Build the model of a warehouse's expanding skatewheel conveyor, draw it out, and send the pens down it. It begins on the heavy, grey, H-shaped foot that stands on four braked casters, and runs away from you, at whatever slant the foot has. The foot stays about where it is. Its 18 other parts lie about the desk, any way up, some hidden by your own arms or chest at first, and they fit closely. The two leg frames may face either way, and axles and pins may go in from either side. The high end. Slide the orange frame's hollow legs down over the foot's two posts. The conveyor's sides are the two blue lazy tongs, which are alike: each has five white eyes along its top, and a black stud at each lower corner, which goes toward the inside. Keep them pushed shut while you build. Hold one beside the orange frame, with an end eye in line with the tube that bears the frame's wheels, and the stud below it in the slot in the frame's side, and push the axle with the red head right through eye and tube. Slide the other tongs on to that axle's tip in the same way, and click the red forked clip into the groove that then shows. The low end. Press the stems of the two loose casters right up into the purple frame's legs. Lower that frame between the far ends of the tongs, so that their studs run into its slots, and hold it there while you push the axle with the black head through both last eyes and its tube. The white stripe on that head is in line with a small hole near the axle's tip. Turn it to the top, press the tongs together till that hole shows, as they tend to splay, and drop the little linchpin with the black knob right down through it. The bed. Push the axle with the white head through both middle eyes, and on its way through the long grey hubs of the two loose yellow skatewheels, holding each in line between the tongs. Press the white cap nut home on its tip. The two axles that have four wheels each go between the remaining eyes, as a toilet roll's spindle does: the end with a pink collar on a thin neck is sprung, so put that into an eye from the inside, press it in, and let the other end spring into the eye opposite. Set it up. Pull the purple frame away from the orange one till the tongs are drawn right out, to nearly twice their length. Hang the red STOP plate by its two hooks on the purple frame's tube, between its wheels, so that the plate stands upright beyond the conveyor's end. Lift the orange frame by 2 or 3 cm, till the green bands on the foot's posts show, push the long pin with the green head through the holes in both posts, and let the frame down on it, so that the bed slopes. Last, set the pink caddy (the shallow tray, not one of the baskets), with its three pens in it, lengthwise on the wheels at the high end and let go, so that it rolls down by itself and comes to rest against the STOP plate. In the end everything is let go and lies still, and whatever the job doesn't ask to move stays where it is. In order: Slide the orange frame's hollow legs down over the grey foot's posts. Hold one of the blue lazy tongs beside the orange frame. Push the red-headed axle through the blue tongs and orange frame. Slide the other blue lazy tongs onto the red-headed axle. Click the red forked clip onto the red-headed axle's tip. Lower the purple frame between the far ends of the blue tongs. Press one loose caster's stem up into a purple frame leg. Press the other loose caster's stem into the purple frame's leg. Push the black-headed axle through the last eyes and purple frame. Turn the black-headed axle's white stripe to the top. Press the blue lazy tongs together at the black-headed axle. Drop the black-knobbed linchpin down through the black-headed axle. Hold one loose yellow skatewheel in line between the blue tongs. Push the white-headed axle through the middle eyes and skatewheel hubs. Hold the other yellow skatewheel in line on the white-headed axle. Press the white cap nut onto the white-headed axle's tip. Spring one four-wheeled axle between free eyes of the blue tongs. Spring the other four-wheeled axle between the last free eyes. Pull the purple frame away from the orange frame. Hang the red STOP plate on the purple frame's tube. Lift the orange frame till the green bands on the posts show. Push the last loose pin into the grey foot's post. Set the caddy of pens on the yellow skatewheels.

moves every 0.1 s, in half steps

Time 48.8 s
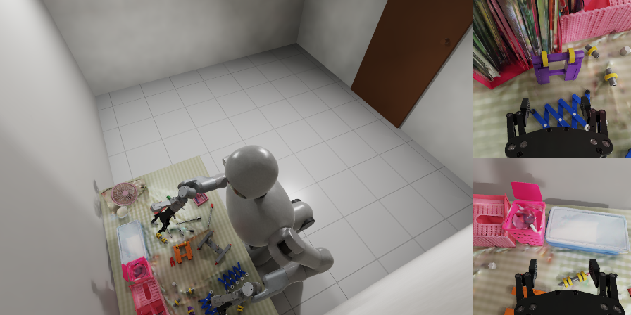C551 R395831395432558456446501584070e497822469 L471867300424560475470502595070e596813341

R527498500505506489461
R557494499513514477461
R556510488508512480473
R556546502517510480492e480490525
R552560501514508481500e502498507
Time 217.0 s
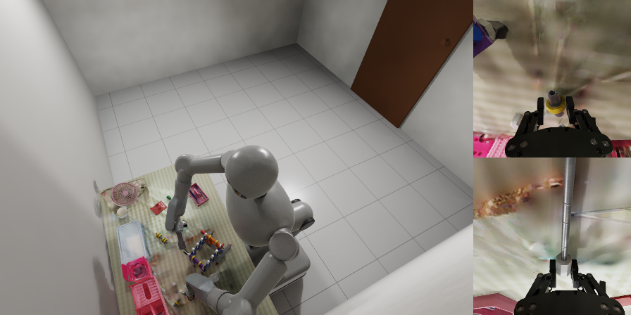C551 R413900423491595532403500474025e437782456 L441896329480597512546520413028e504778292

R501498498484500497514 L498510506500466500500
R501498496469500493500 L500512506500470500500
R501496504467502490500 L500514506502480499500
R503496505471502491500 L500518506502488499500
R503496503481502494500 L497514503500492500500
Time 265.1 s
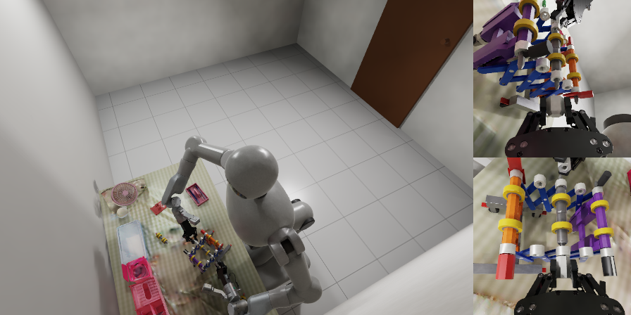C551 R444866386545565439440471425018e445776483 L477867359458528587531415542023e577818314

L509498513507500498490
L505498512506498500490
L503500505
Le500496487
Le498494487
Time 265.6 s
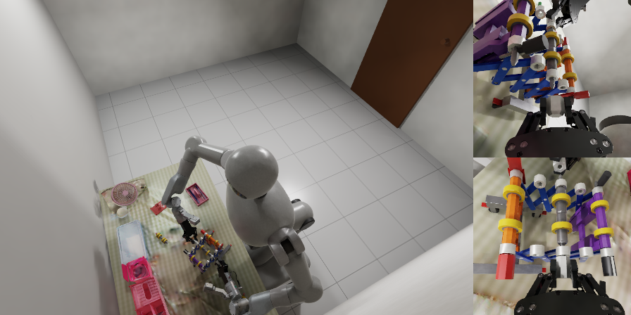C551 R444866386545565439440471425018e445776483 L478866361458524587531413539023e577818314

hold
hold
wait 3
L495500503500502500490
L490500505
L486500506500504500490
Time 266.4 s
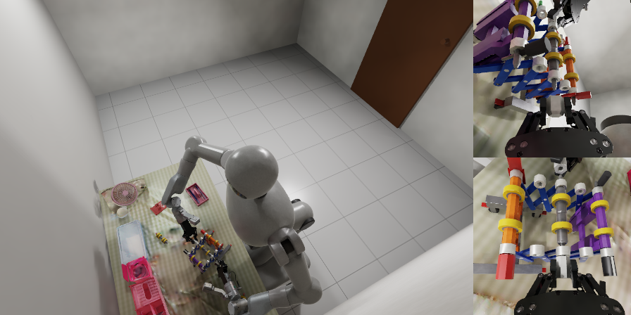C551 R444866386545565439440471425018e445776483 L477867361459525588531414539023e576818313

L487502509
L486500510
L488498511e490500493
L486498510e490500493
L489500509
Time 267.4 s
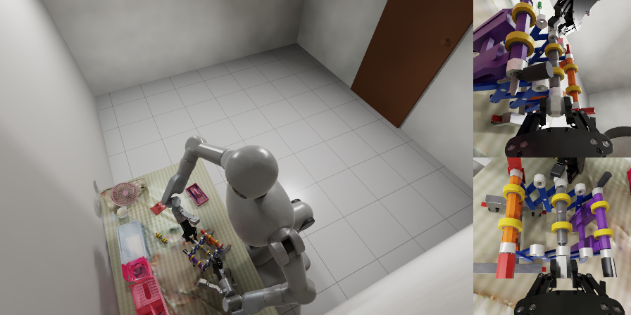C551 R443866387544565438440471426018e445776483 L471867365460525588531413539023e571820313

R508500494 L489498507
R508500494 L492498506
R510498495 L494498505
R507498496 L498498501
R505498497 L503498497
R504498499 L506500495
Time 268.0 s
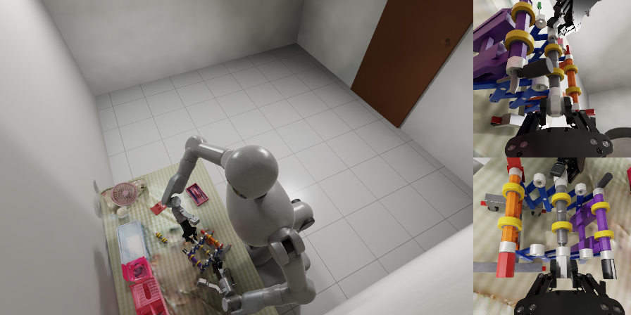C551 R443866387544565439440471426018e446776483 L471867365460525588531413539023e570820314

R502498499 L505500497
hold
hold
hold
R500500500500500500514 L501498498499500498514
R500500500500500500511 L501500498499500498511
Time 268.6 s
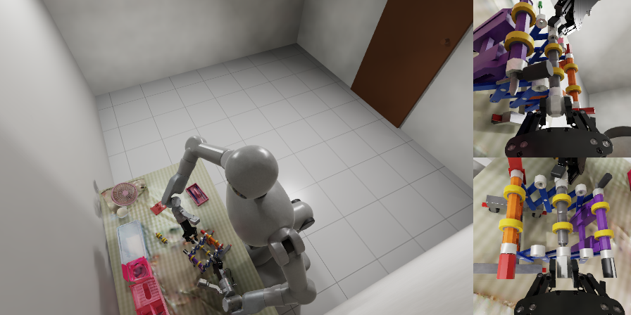C551 R444866387545565439440471425024e446776483 L472867365460526588531413539028e571819313

R500500500500500500507 L500498500500500500509
hold
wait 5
R485482516 L507496485
R472462535 L513492472
R473470527 L509496478
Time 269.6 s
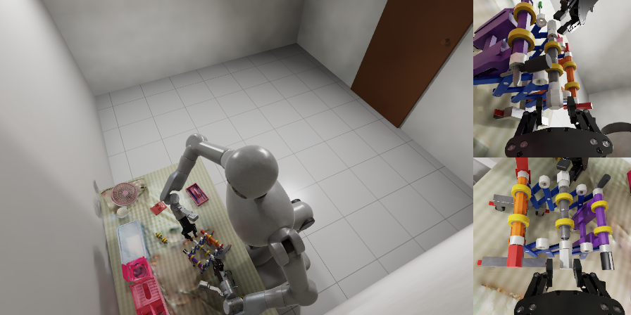C551 R442863391545565439440471425028e446774485 L473866362460526588531413539033e572818312

R460502515507504511500 L507496483
R446526513513506519500 L510494480
R441526513513508521500 L511494476
R441526513513508519500 L507500483495494509494
R437530516515508519500 L504506489490490520494
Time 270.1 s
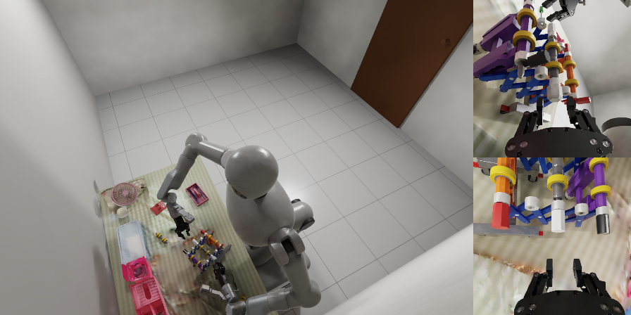C551 R428869395531577445440471425028e446772485 L474865357456525586535416542030e575816310

R441528513513506519500 L506510494490490518500e531488501
R444528512513506519500 L507508492490490518500e531488501
R437530514514506521500 L509508492488490519500
R443528514513506519500 L506508494491490516500
R443528514513508519500 L506508494491490516500
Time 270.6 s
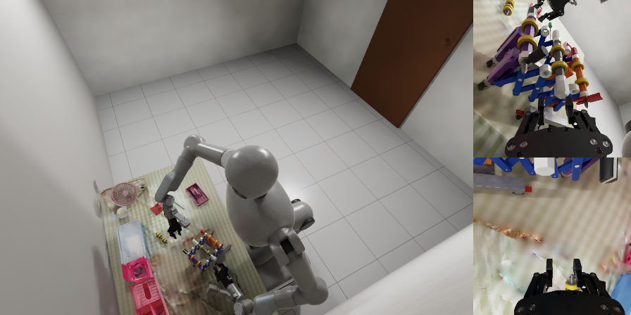C551 R414876399514588454441470425028e444773482 L475866354444524579544428554028e583814312

R438532517514508521500 L504508493488488519500
R443528514513506519500 L506506495490490518500
R443528514514506517500 L506506494490490518500
R437530514515506519500e496520480 L505508489486488519500
R444528512513506519500e498520480 L509508492487490515500
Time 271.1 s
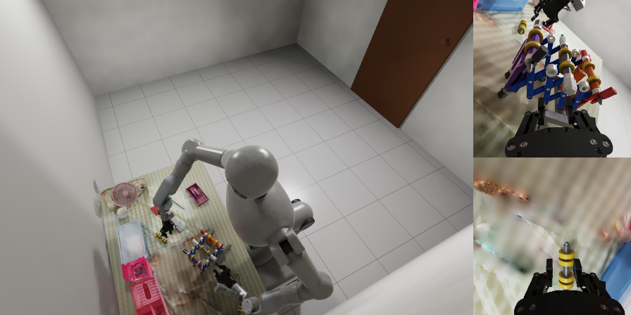C551 R398884403495594466442469425028e442776477 L476868352432522570550444566028e588813317

R450530514511508518500 L509504492487492515500
R442532518515508519500 L508504488484490518500
R449532516516506517500 L509506490487492517500
R474518504508502509500 L512506489482492518500
R496508501 L512508481477488520500
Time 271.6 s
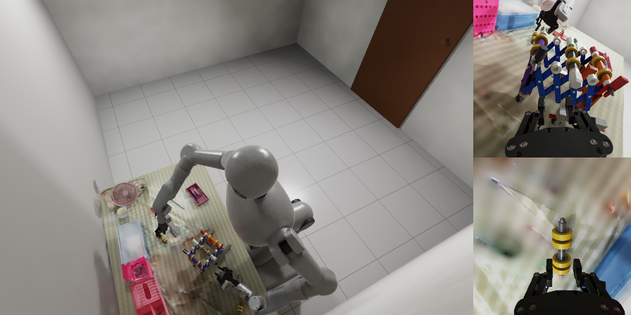C551 R387890406481595475442469425028e441779471 L478868348423520561552465578028e593811320

L518506481475490522500
L520506481471490520500
L522506477470492516500
L523504480470494516500
L522502475466496515500
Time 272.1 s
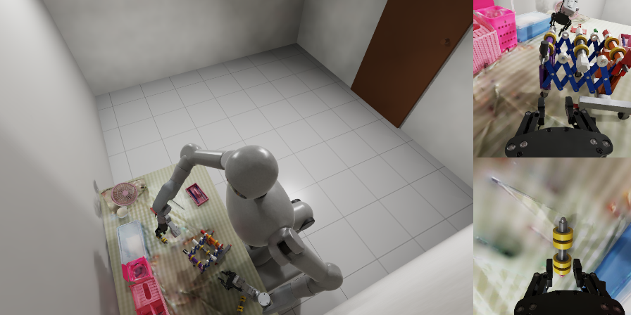C551 R387890406481595475442469425028e441779471 L482869342415521549550498587028e599807323

L524502476467496513500
L527500475465498510500
L528502475466500508500
L528500475464500508500
L529500473465500506500
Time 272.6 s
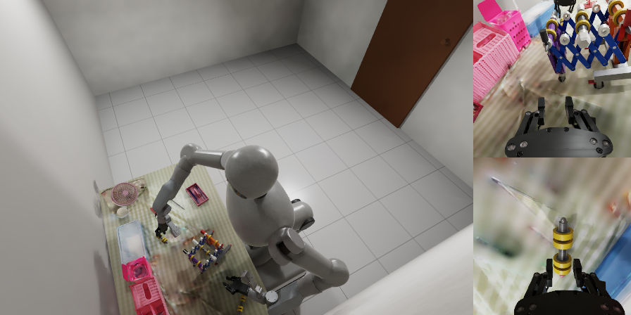C551 R387890406481595475442469425028e441779471 L489869335413528541548532582028e605802326

L528498475465502504500
L528500475463504503500
L528498475463504503500
L528498475464504502500
L528500475465506500500
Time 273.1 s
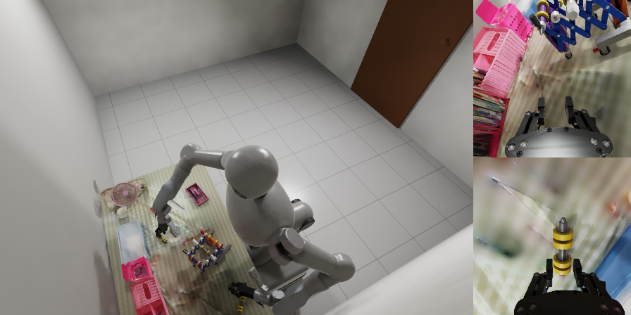C551 R387890406481595475442469425028e441779471 L496869328414538533550559563028e611796329

L527500475465506500500
L527500475465506500500
L528502475465506498500
L528504475465506498500
L526504477464506495500
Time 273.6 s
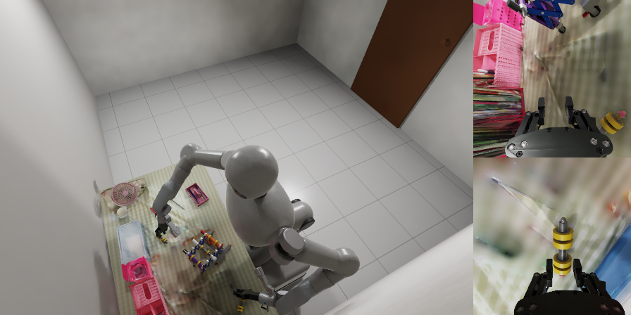C551 R387890406481595475442469425028e441779471 L503870322416549525555575536028e615790332

L525506478464506493500
L523504480467508492500
L523508480468508488500
L520510481467508486500
L519516485467510484500
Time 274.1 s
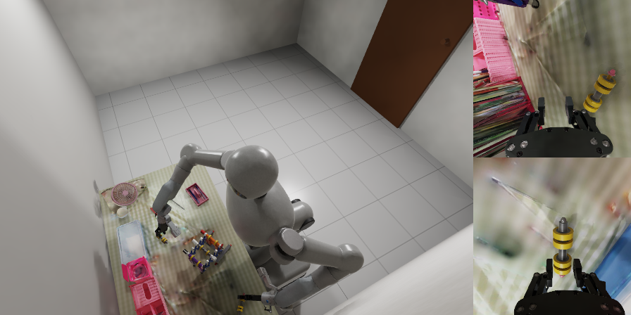C551 R387890406481595475442469425028e441779471 L509873316424564513565576507028e618785334

L517516486470510480500
L514520490473510477500
L510520495476510476500
L506524495478508475500
L499526498480508471500
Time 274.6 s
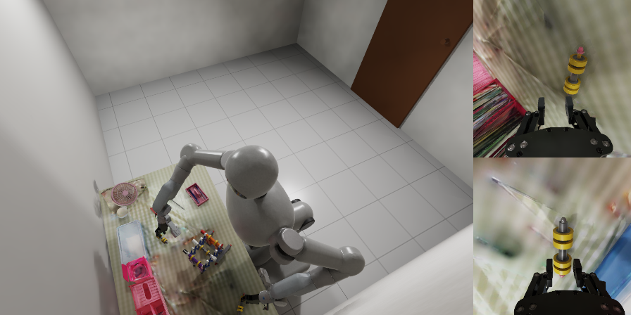C551 R387890406481595475442469425028e441779471 L513880313443582501581557485028e617786331

L494526500484508470500
L489524501486508471500
L487526500490508472500
L482522503492506477500
L485518502493504481500
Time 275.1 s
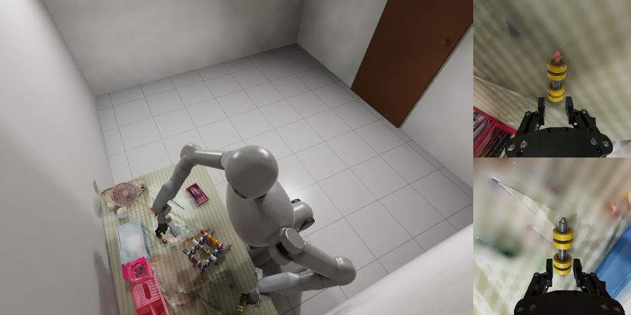C551 R387890406481595475442469425028e441779471 L513886313467594495592531475028e609797325

L489510501497502491500
L492508500498502493500
L498514501497502489500
L493514502498502487500
L493514502498502487500
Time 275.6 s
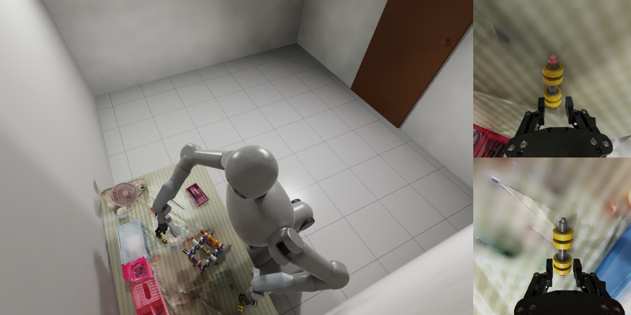C551 R387890406481595475442469425028e441779471 L512889313477597493594520473028e604803323

L491514503498502487500
L493510502499500491500
L493504502
hold
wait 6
R495516496 L497518497
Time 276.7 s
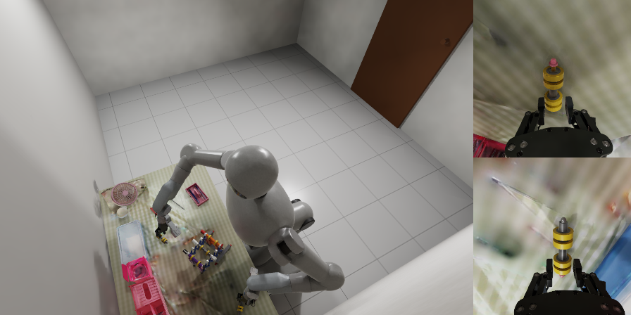C551 R387891406481595475442469425028e441780471 L512892314482598492595515472028e600807323

R492528493499502502500 L493530496
R496528493 L493528496
R497524495 L492522498
R495520494 L494520498
R497516495502500501500 L496518499
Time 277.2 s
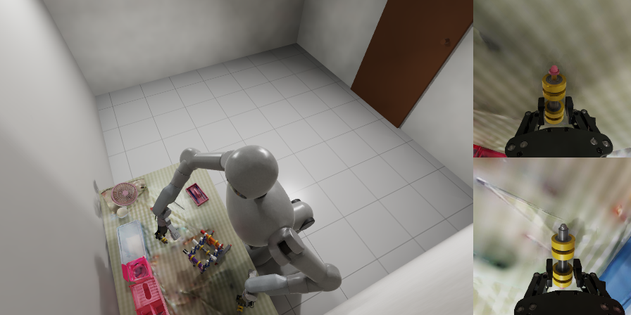C551 R385896405480595476442469425028e440783466 L510898313482598492595515472028e597809323

R499514498 L496514499
R499510498 L498508499
R498510499 L498508499
R497512497 L496512499
R497514497 L496514499
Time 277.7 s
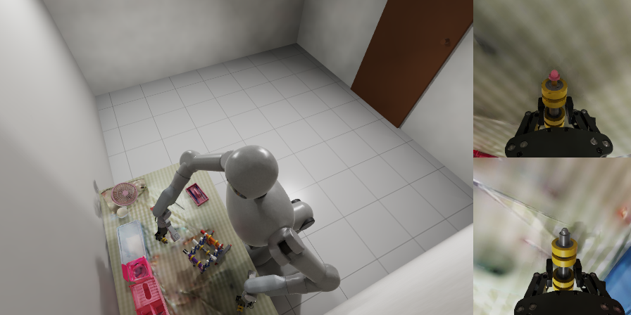C551 R385899404480595476442469425028e440785464 L510901313482598492595515472028e596810323

R499508498500500500472 L498508499502498501472
R500502500500500500472 L500502500502498501472
R500500500500500500484 L498500499500500500484
R500500500500500500488 L499500498500500500488
R500500500500500500488 L498500499499500502488
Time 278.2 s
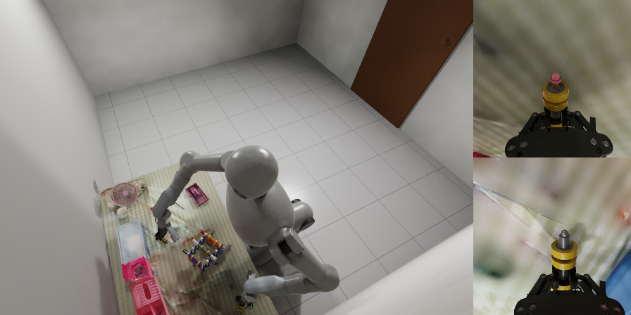C551 R385900404480595476442469425013e441786463 L509902313482598492595515473012e596810323

R500500500500500500488 L500500500499500502488
hold
hold
hold
hold
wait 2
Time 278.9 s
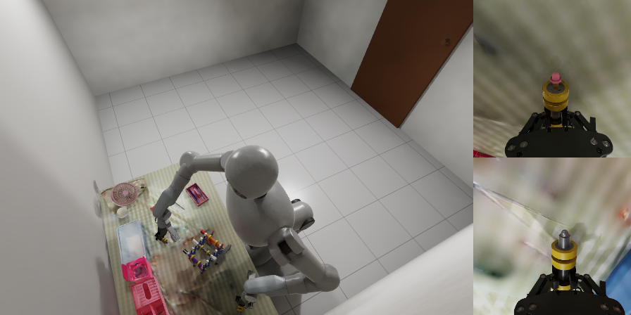C551 R385900404480595476442469425013e441785463 L509902313481598492595516473012e596810323

hold
hold
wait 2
R517478486492508491490 L498476499
R533458473483514480490 L498454501
R533444466480516477490 L468458501497512503490
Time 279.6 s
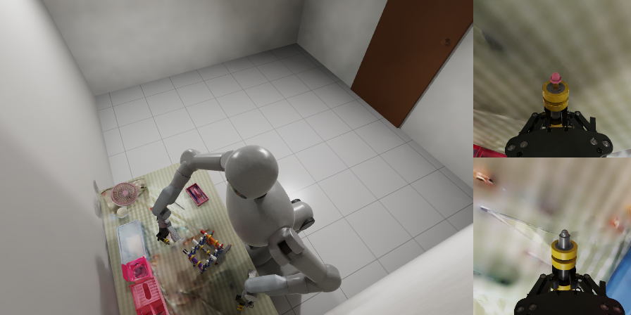C551 R390896401488595471434470431013e441784466 L509897313482598493595515471012e596809322

R529440467480516477490 L449474503494522505490
R529442465480514477490 L427484505492528506490
R528444469480514477490 L421492505490530505490
R517462480487510488490 L443496501494520505490
R517462480487510488490 L443496503494520505490
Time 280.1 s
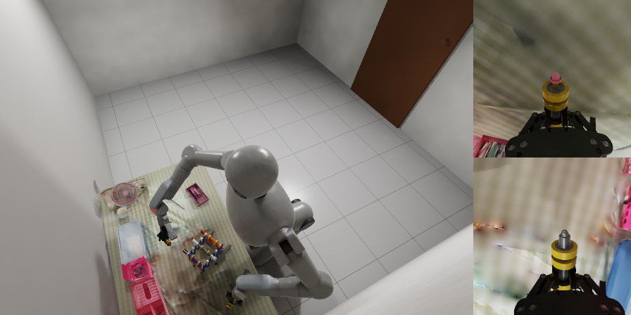C551 R398884393501590457422474444013e442781472 L495895315478597492586515451012e587814316

R530454471483514480490 L433498507492526506490
R518466481488510486490 L444496504494520506490
R520466483488510486490 L444494506496520505490
R531454474484514478490 L433496509494528505490
R520466483490508486490 L443494503494518505490
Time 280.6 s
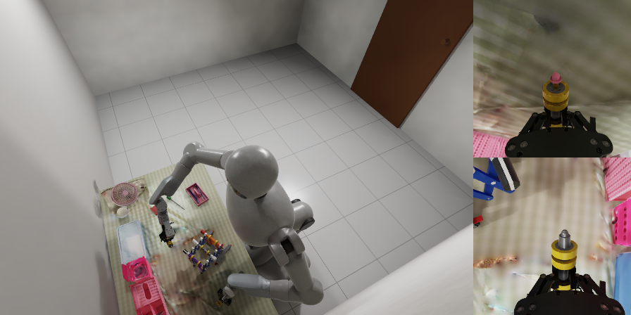C551 R405874387511583446413482455013e443780476 L482895317473596492573515433012e577817312

R520466481488508486490 L444492506496518505490
R529454473483514480490 L433494513496528505490
R520466483490510486490 L446492505496518505490
R519468485490508486490 L444490506496518505490
R528458475483512480490 L433490513497528503490
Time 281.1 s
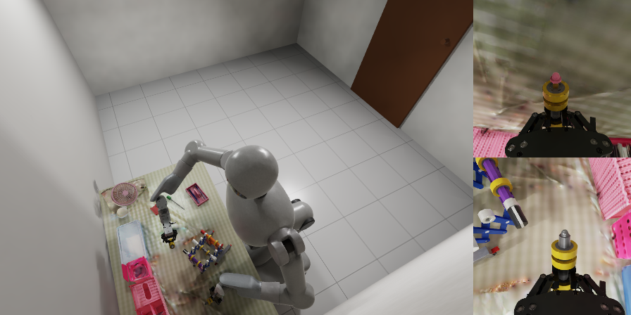C551 R412865382517574435407491465013e445780479 L469894320469595496558515420012e566819310

R520466481488510486490e514508517 L441488509497522503490
R522466482488510486490 L439484508496522505490
R532454472483514480490 L432486517499528504490
R522468484490510486490 L447486509499518504490
R507488496497504495490 L447482509499520504490
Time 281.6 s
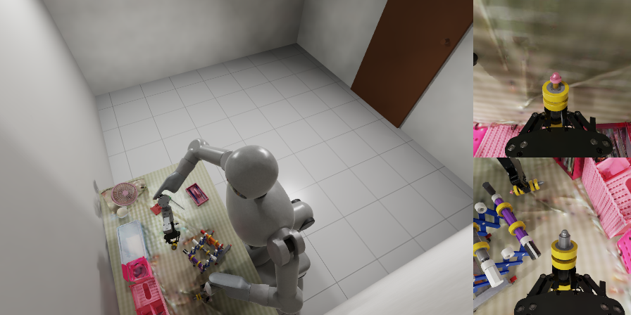C551 R418857377520565426404500473013e448781483 L456892323467594501540515409012e553818306

R498496499 L437484521501528502490
R498496499 L422472522503530505490
R498496499 L424468523505532506490
R498496499 L443474516503522505490e442472470
R496496499 L447470517503522505490e445466468
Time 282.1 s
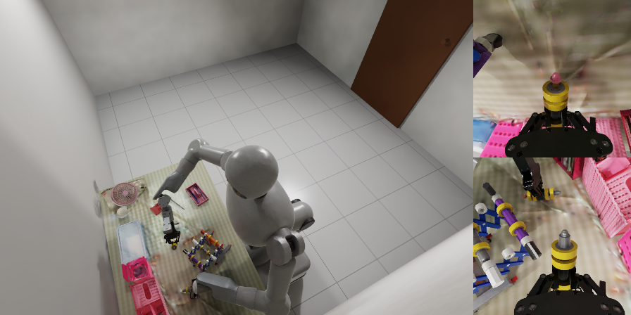C551 R418857377520565426403500474013e448781483 L442887330467593514516520403012e539814302

R496496499 L445466523505528506490
R498496499 L459472511503516505490
L464468520505516504490
L464460537511524505490e450456472
L460458528508518507490e453452469
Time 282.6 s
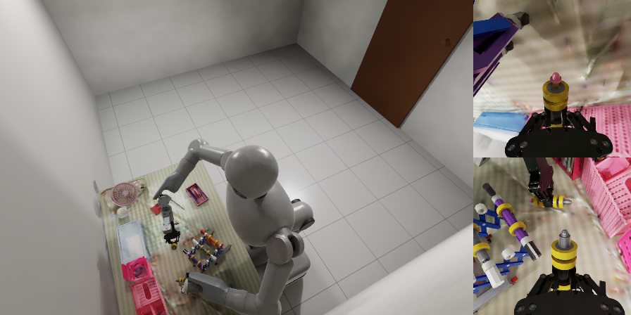C551 R418857377520564426403500474013e448781483 L433880338467590528496528404012e528807297

L470456516506516508490
L477448535512518508490
L481450534510516507490
L487448536509514511490e484466478
L493444544511514512490e489464474
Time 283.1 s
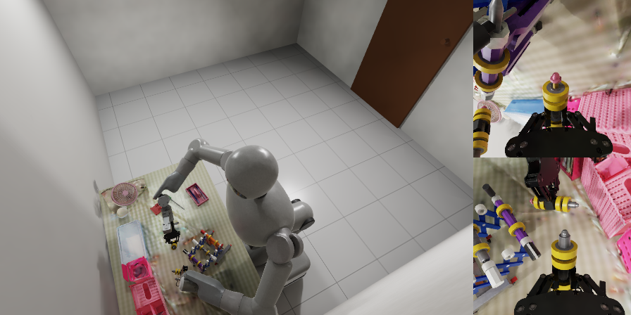C551 R418857377520564426403500474013e448781483 L429869348466584542481538409012e524800292

L495444538509514511490
L502444542507514512490
L509444545504512514490
L511446545504510514490
L519452546496512511490e501478484
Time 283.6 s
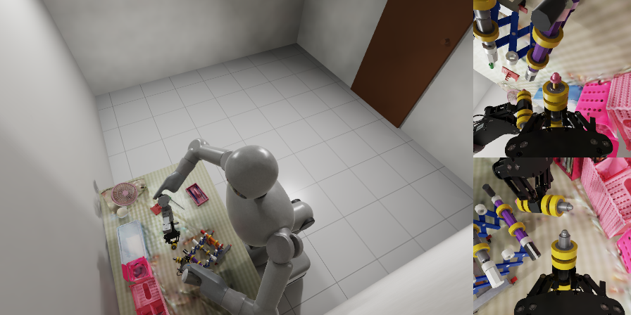C551 R418857377520564426403500474013e448781483 L432856359463579550468539414012e524797289

L532456547490514512490e497474482
L529460540488514511490
L534478533484516505490
L541490529476518503490
L542500527472522502490e466474500
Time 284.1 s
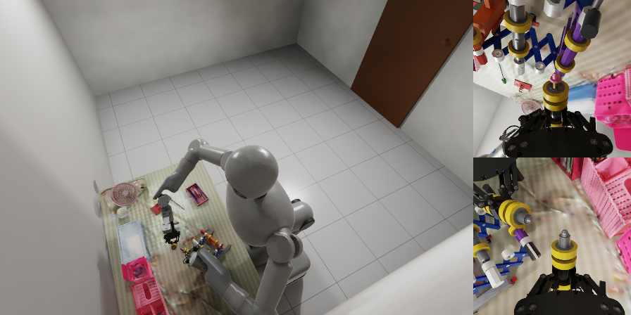C551 R418857377520564426403500474013e448781483 L441851367466584541455524414012e522794288

L538510520473522500490e458464500
L517504507481512500490
L513506506484512499490
L515512505482514499490e465468504
L513512504484512499490e462460501
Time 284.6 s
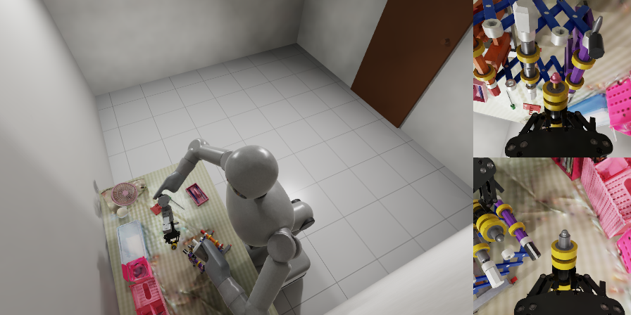C551 R418857377520564426403500474013e448781483 L448855369472591530444510417012e515787288

L505508497485510502490
L506506500487508500490
L508508502490506499490e471468506
L506508502490506499490e467458505
L502506494487508500490
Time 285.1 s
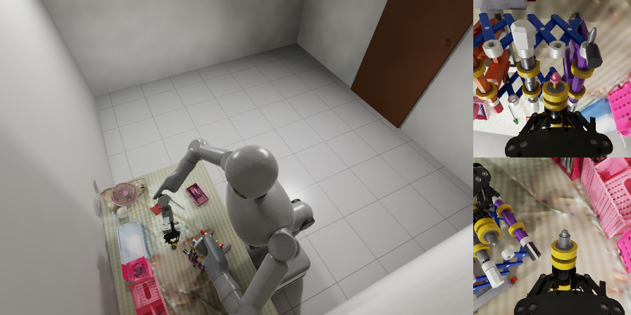C551 R418857377520564426403500474013e448781483 L451858369475594522440503420012e508781290

L501504498489508501490
L500502500496504501490
Le489480501
Le490480499
L494496498
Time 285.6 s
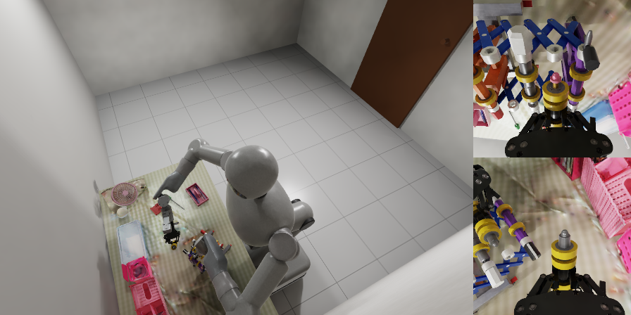C551 R418857377520564426403500474013e448781483 L451859368476595519438500422012e506778290

L498496501
L498496501
L498496501
L498498501
L498498501
L498496501
L498496501
L498496501
L498496501
L498496501
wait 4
L498516501
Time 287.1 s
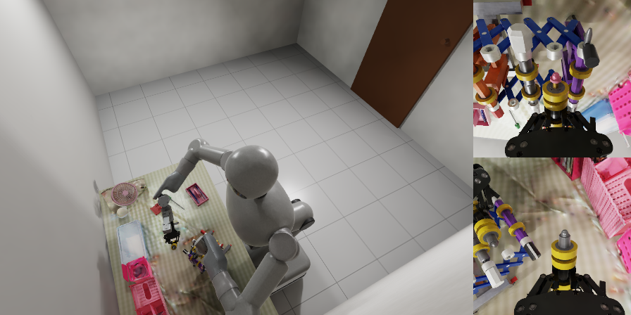C551 R418857377520564426403500474013e448781483 L451859369475595520437500422012e505777291

L495530503498500499490
L499534502e484494512
L501528502e485488508
L498520493
L497520495
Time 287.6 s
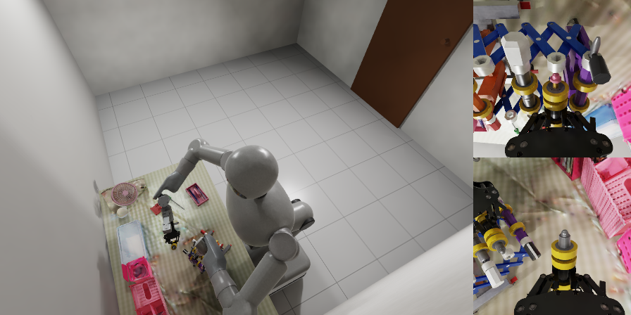C551 R418857377520564426403500474013e448781483 L450865369475595519437499422012e503777292

L502514494
L509508492
L511504491e500484494
L514504490e500482492
L507500490
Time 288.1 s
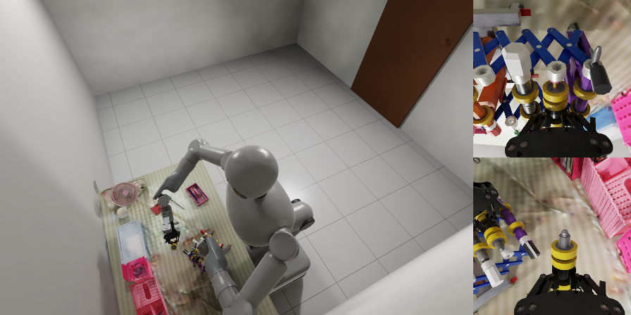C551 R418857377520564426403500474013e448781483 L452866368476595519437499422012e504776291

L507502490
L510502488
L512504489
L507504492
L504502495
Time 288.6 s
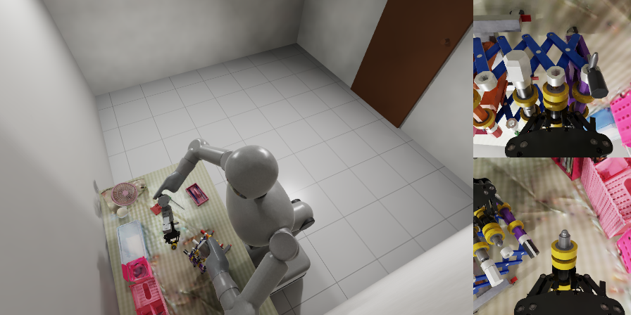C551 R418857377520564426403500474013e448781483 L454866367475595519438499422012e504775291

L503502497
L501502496
L503502497
L501502496
L501502496
L501502496
L501502496
L501502496
L501502496
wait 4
L505504497495500494490
L508506494491500489490
L502506499487502481490
L499510502482502476490
L491506508487502488490e451470544
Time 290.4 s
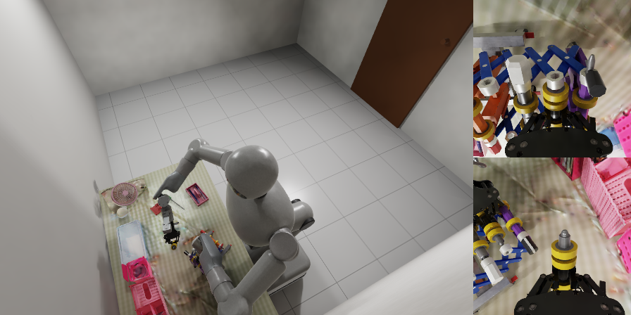C551 R418857377520564426403500474013e448781483 L455869365490599509437501422012e499774296

L486500512e467466527
L487498509
L485498508
L489498507
L494498505e492488506
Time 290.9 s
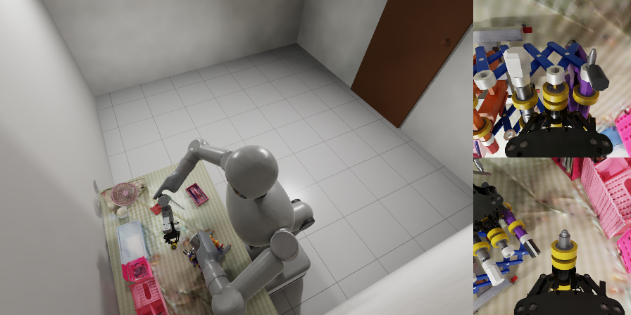C551 R418857377520564426403500474013e448781483 L453869367490599508437500422012e494770300

L497498503e494488505
L497498503
L497498503
L497498503
L497498503
L497498503
L497498503
L499498504
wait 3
L498500501
L495500503
L498500501500500500514
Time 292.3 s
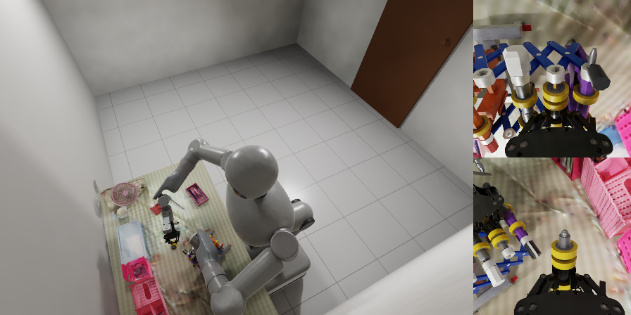C551 R418857377520564426403500474013e448781483 L453869367490599507437499422013e493768301

L498500501500500500508e495490503
L499500502500500500506e497490503
hold
hold
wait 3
L503474497
